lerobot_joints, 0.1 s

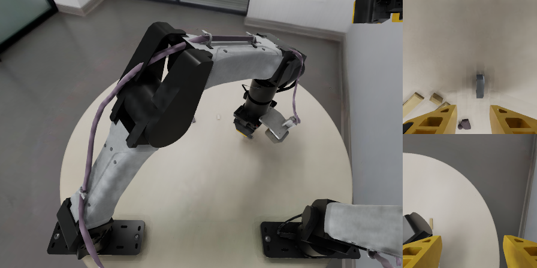R joints -16 76 95 -70 -7 -12, 314 -300 333, 63 -5 -78, -4 -100 4, 52. L joints -52 136 114 -68 -1 79, 286 -131 33, 1 1 -100, -76 65 0, 26. Camera -45 -5 527, 53 2 -85, 1 -100 -1
{"right_j1.pos": -15.9, "right_j2.pos": 76.2, "right_j3.pos": 94.7, "right_j4.pos": -69.9, "right_j5.pos": -6.5, "right_j6.pos": -12.0, "right_grip.pos": 55, "left_j1.pos": -52.2, "left_j2.pos": 136.1, "left_j3.pos": 113.7, "left_j4.pos": -67.6, "left_j5.pos": -0.6, "left_j6.pos": 78.9, "left_grip.pos": 28}

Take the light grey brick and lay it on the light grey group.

{"right_j1.pos": -15.9, "right_j2.pos": 76.2, "right_j3.pos": 94.7, "right_j4.pos": -69.9, "right_j5.pos": -6.5, "right_j6.pos": -12.0, "right_grip.pos": 54, "left_j1.pos": -52.3, "left_j2.pos": 136.9, "left_j3.pos": 111.3, "left_j4.pos": -65.7, "left_j5.pos": 0.3, "left_j6.pos": 78.8, "left_grip.pos": 29}
